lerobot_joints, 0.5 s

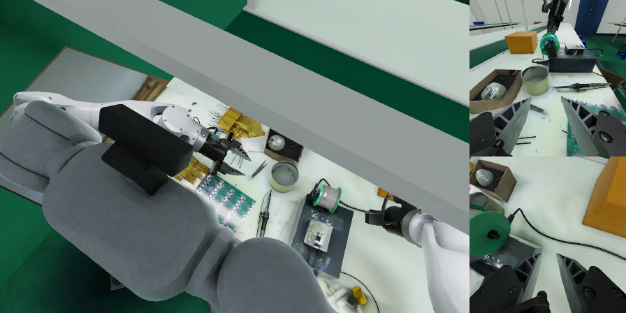R joints -17 7 -6 -101 59 40 36, 335 -400 105, 26 28 -92, 51 -85 -12, 23. L joints 77 -33 -35 -120 -31 15 -23, 271 -23 91, 19 -85 -49, -98 -21 0, 49. Camera 3 -156 820, 35 22 -91, 53 -85 0
{"right_j1.pos": -17.4, "right_j2.pos": 6.6, "right_j3.pos": -5.6, "right_j4.pos": -101.1, "right_j5.pos": 58.6, "right_j6.pos": 40.4, "right_j7.pos": 36.1, "right_grip.pos": 28, "left_j1.pos": 77.1, "left_j2.pos": -32.6, "left_j3.pos": -35.2, "left_j4.pos": -120.0, "left_j5.pos": -30.8, "left_j6.pos": 14.9, "left_j7.pos": -23.1, "left_grip.pos": 60}

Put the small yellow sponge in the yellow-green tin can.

{"right_j1.pos": -22.8, "right_j2.pos": 18.2, "right_j3.pos": -9.4, "right_j4.pos": -100.5, "right_j5.pos": 32.6, "right_j6.pos": 18.7, "right_j7.pos": 52.8, "right_grip.pos": 34, "left_j1.pos": 77.0, "left_j2.pos": -32.8, "left_j3.pos": -35.3, "left_j4.pos": -120.3, "left_j5.pos": -30.9, "left_j6.pos": 14.8, "left_j7.pos": -23.2, "left_grip.pos": 61}
